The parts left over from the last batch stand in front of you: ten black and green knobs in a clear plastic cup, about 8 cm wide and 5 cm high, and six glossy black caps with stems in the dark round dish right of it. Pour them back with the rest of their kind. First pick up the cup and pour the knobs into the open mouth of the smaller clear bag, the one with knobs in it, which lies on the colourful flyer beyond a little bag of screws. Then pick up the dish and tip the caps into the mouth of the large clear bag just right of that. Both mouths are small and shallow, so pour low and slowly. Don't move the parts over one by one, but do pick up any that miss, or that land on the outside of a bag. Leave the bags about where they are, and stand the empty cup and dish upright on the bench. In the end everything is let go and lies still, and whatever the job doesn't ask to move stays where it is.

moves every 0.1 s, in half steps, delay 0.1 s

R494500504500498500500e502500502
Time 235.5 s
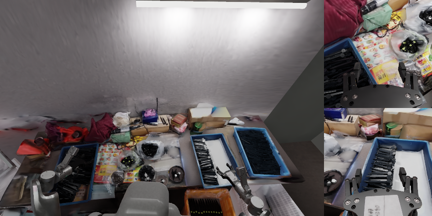C546 R605744359469526592595501531071e577763247 L390742369534556576591500459070e386748256

R475504516500492500500e507500507
R449506532498484500500e513498515
R426510546496478502500e522496524
R402514552494472503500e527494530
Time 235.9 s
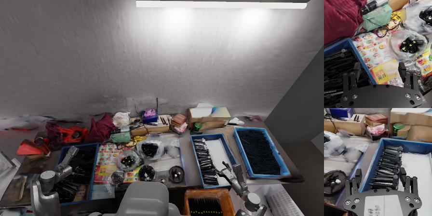C546 R596746365461527588591502540071e580763250 L390742369534556576591500459070e386748256

R382522552494466501500e531492533
R369528545492462499500e533490537
R361536536488460497500e536488541
R358544524486458495500e538484543
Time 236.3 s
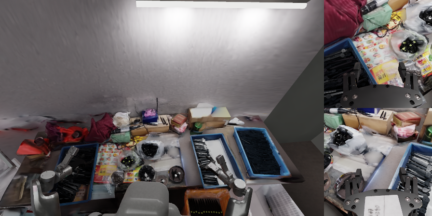C546 R570752374440532573578505562071e586761257 L390742369534556576591500459070e386748256

R358554508483458493500e538480541
R367562491483460491500e535478539
R378568476481464490500e535476535
R395574467481466488500e533476533
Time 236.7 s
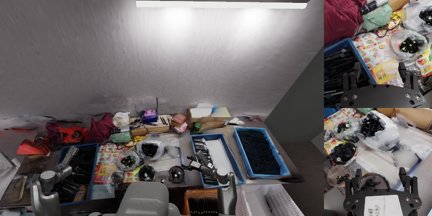C546 R542764373425544549558510581071e593757265 L390742369534556576591500459070e386748256

R412576457481468488500e529476532
R432572454481474488500e526476526
R450566454483478487500e524478522
R464556459485482489500e518482519
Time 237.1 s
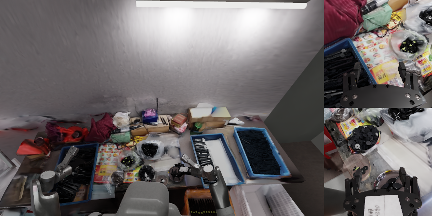C546 R528777365421554529544516589071e598753269 L390742369534556576591500459070e386748256

R477542468489488491500e513486513
R488524481494494495500e508490505
R497510492e504496502
hold
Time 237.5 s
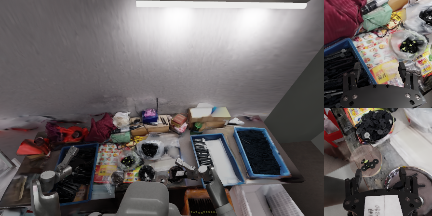C546 R524784359422560519538520590071e600750272 L390742369534556576591500459070e386748256

hold
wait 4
R488506503500500500489
R476512506500500500489
R459522510500500500469
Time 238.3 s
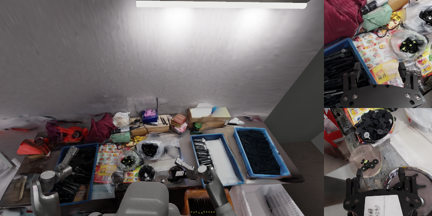C546 R522786360422560519538520590062e599752273 L390742369534556576591500459070e386748256

R453526512500500500475
R456522508500500502485
R472522506500500502488
R480524504500500500490
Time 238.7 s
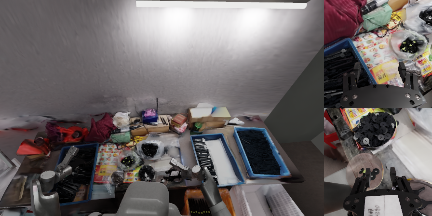C546 R514791362422560519538520590034e595755275 L390742369534556576591500459070e386748256

R484522505500500500493
R486516503
R490514503
R492510503
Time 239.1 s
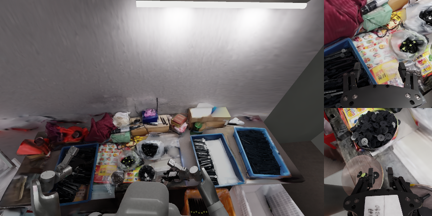C546 R512795362422560519538520590027e593757276 L390742369534556576591500459070e386748256

R494510503
R496510502
R496510500
R496510500
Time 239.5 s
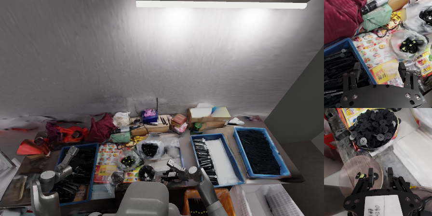C546 R511796363422560519538520590027e592757276 L390742369534556576591500459070e386748256

R496508500
R496506500500500500473
R498502500500500500473
R498500500500500500486
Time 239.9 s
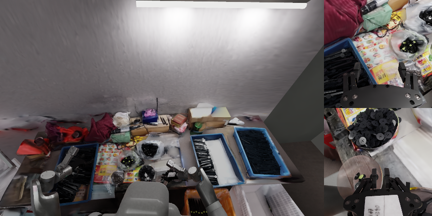C546 R511798363422560519538520590011e592758276 L390742369534556576591500459070e386748256

R500500500500500500495
R500500500500500500495
R500500500500500500495
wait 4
R500494500
R500488500
R498466502
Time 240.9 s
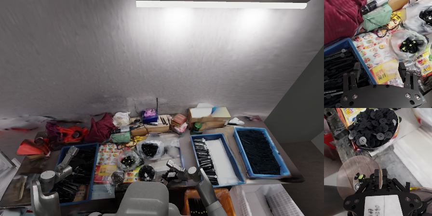C546 R511797362422560519538520590006e592758277 L390742369534556576591500459070e386748256

R496446504
R483432515510498499495
R470428523514494499495
R447432537520492496495
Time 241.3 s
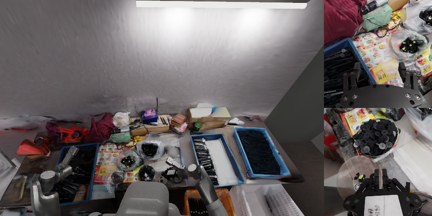C546 R508786365423560521537516591006e591757281 L390742369534556576591500459070e386748256

R430440546526490494495
R427450542526490496495
R437460537522490498495
R445470533518492496495
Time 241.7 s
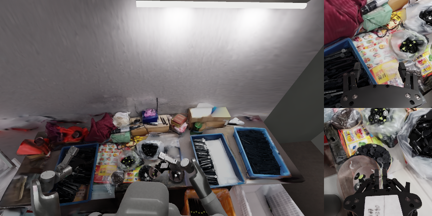C546 R495776374424559526531499595006e586758292 L390742369534556576591500459070e386748256

R445472537520494496495
R441474537520492496495
R445476533518492496495
R445478535520492496495
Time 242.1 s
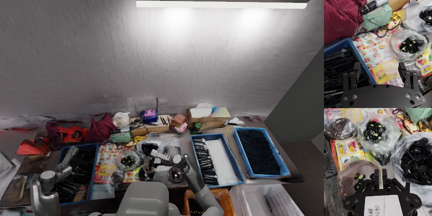C546 R484771381424558530526485595006e579757301 L390742369534556576591500459070e386748256

R441482539520492496495
R445484533518492496495
R445486535518492496495
R441490537520492496495
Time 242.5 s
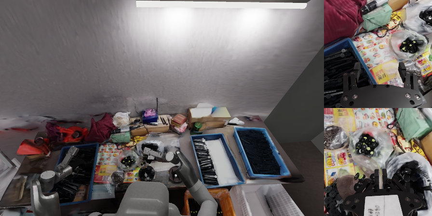C546 R473768389424555534521471593006e572756309 L390742369534556576591500459070e386748256

R447492533518494496495
R447494533518494496495
R443496539520492494495
R447498533518492494495
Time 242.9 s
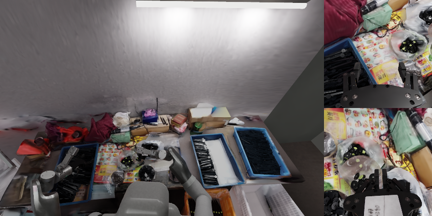C546 R461767396424553538515457589006e564753315 L390742369534556576591500459070e386748256

R447500535518494496495
R443506537520492496495
R447506533518492496495
R456506528514494497495
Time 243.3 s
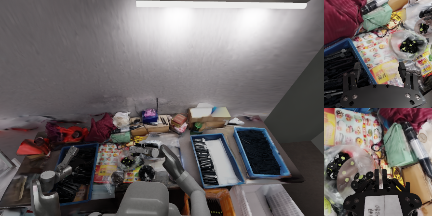C546 R451768403423550541510446584006e557751320 L390742369534556576591500459070e386748256

R466508523512496497495
R471506518510498497495e484478519
R477506514508498497495e490478519
R483504511506496497495
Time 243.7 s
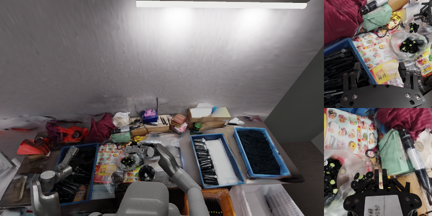C546 R444769408423548543506439579006e552747324 L390742369534556576591500459070e386748256

R485502509504498498495
R489502509
R488502505504498500495
R491502507
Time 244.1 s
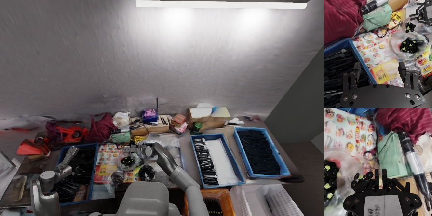C546 R442770409423547543505437577006e550745326 L390742369534556576591500459070e386748256

R493502507504498500495e501484512
R491500507e503482514
R497504506
R498502504
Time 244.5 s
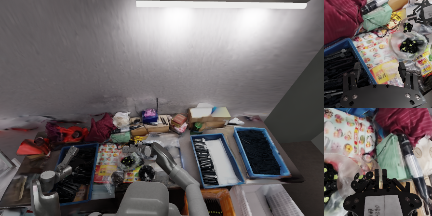C546 R440771410423547543504435576006e549743327 L390742369534556576591500459070e386748256

hold
hold
hold
R500498498506500499495
R500498496508500499495
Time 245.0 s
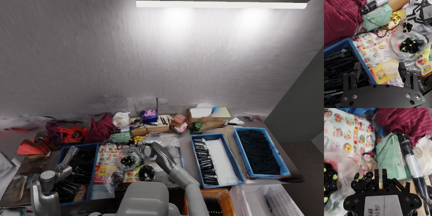C546 R440770411423546544504434575006e549743327 L390742369534556576591500459070e386748256

R499502492516500499495
R501504492522500498495
R501510484526498498495
R503508484530498499495
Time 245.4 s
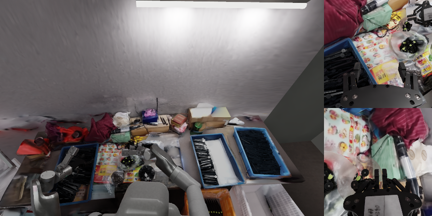C546 R440770410424539551503423564006e552745326 L390742369534556576591500459070e386748256

R500510480530498499495e527510490
R500512478530500497495e523508490
R500512478530500495495
R500510476528500498495
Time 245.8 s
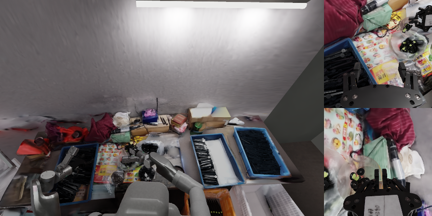C546 R440771407424528558503412546006e556748323 L390742369534556576591500459070e386748256

R500512478526500498495
R500512480524498498495
R500510482520498498495
R501508486518500498495
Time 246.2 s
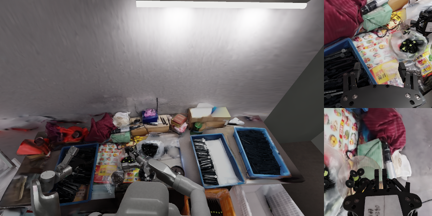C546 R440772403424516563501404527006e557750321 L390742369534556576591500459070e386748256

R499506488516500499495
R499506488512500499495
R501508490510500499495
R501508490512500499495
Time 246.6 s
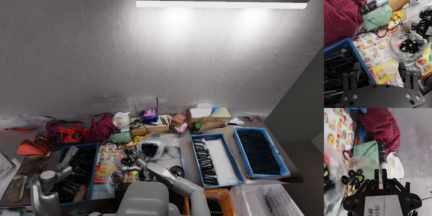C546 R439772400423510564501401516006e558752319 L390742369534556576591500459070e386748256

R503508492512502499495
R503508492510502499495
R501506492510500499495
R501504492512500499495
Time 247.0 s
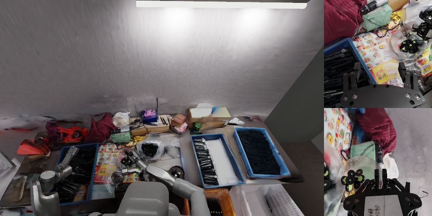C546 R439773399424504565501400508006e558753318 L390742369534556576591500459070e386748256

R501504492512500497495
R501506492510500497495
R501504492512500499495
R501506492512500499495
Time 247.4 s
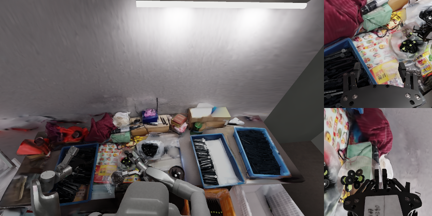C546 R440773397424499565500400498006e557753318 L390742369534556576591500459070e386748256

R499504492510500499495
R499500492512500499495
R499494492514500499495
R501494492514502499495
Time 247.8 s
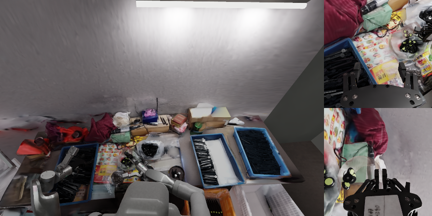C546 R439772396424493564499401489006e557754317 L390742369534556576591500459070e386748256

R499490492512502499495
R499492492510500499495
R499492494508500501495
R500496496506500499495
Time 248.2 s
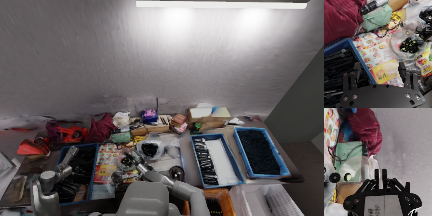C546 R439770394424488564499402481006e557754317 L390742369534556576591500459070e386748256

Re501494506
hold
hold
hold
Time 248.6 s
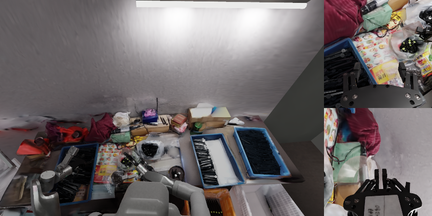C546 R439770394424488564499402480006e557753318 L390742369534556576591500459070e386748256

hold
hold
R508498499496500502495
R514498497490500503495
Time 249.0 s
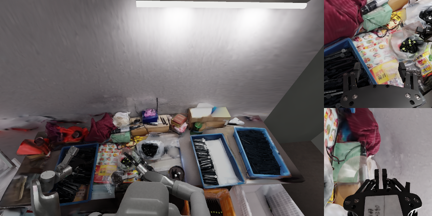C546 R440770394424488564499402481006e558753317 L390742369534556576591500459070e386748256

R525494490480502504495
R535488483472504506495
R542486480469504509495
R544488480467504509495
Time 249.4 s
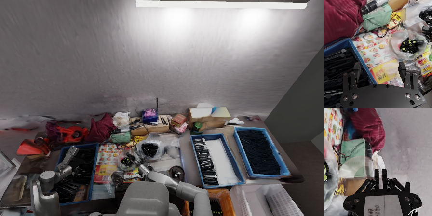C546 R446769391426498567503400500006e566753315 L390742369534556576591500459070e386748256

R548490480467504509495
R546490478467504509495
R548494478467504509495
R546494478467504509495
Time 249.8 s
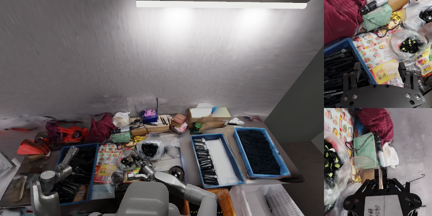C546 R456768387427511568509404525006e576753310 L390742369534556576591500459070e386748256

R548496480465504509495
R546496480467504509495
R548498480466504507495
R546500478467504509495
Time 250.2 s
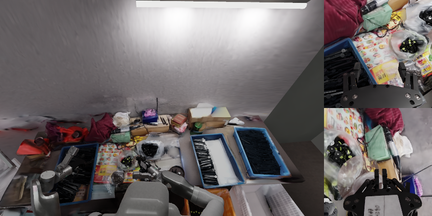C546 R466769383428525565515414549006e584751305 L390742369534556576591500459070e386748256

R549500482467506509495
R548506480464504507495
R548504480467504509495
R549504482469504509495
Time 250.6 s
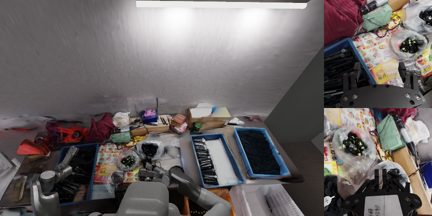C546 R474770379429535561521429567006e591750301 L390742369534556576591500459070e386748256

R548510480466504507495
R549510482466506507495
R547510482466506507495e522496470
R546512480466504507495
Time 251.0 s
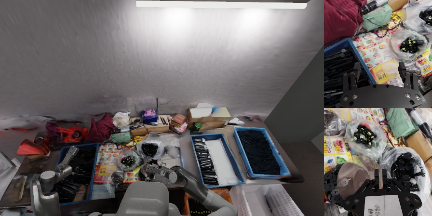C546 R485773374428547551528452583006e597747295 L390742369534556576591500459070e386748256

R548514480467504509495
R551518482467504509495
R551520482466506507495
R551524484464506507495
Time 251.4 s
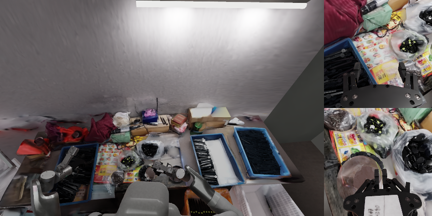C546 R494776369426554540533477592006e602745289 L390742369534556576591500459070e386748256

R549524482464504507495
R553526483466506507495
R551528484466506507495
R551532482466504507495
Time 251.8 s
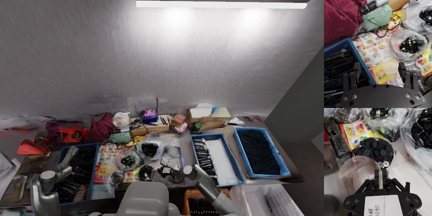C546 R504781365424559527536503593006e605742286 L390742369534556576591500459070e386748256

R541540486472504504495
R530544493480504502495
R515532493488502503495
R505528494494500503495
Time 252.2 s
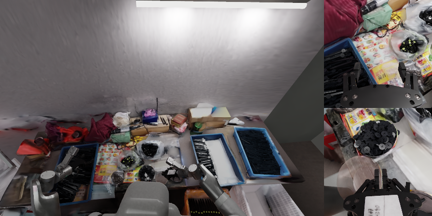C546 R511789363423560521538518591006e606741285 L390742369534556576591500459070e386748256

R502528496
R500528496
R498522496
R498518496
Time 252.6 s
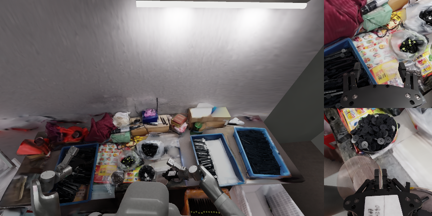C546 R511794363423560520538519591006e605742284 L390742369534556576591500459070e386748256

R500514496
R500512496
R498512496
R498512496
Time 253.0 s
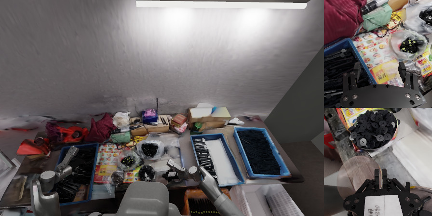C546 R511796363423560520538519591006e605743284 L390742369534556576591500459070e386748256

R498512496
R498510498
R498504498
R498502498
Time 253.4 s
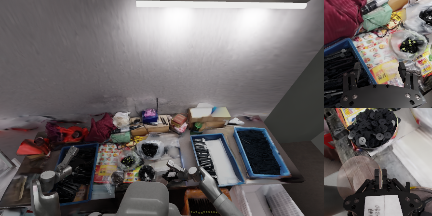C546 R511797363423560520538519591006e605743284 L390742369534556576591500459070e386748256

R498502496
R500504496
R500502498
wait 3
R500502498498500500519
R500502498498500500519
R500500500500500500515
R498498502
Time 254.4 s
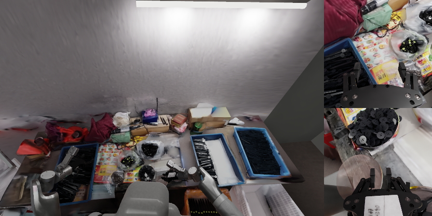C546 R511798362423560519538520591024e605743284 L390742369534556576591500459070e386748256

hold
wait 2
R500488500
R500476500
R510458499506500499500
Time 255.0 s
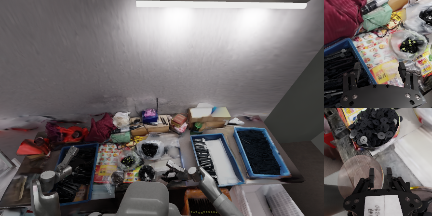C546 R511796362423560519538520590024e606742283 L390742369534556576591500459070e386748256

R520450496510500497500
R541464486517502491500
R558480477525500488500
R542496478515500491500
